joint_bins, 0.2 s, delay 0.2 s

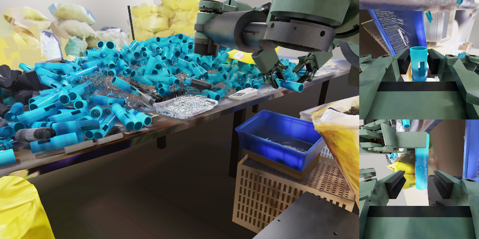R joints 113 -9 -112 -118 129 43 40, 334 -291 131, 18 80 -57, -12 -56 -82, 54. L joints -6 103 -6 -51 -114 51 -58, 403 -264 100, -15 -63 -76, -17 -74 65, 31. Camera -139 767 329, 71 -61 -35, -65 -76 0

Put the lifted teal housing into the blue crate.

135 119 124 130 120 132 133 187 128 128 128 129 128 128 129 0
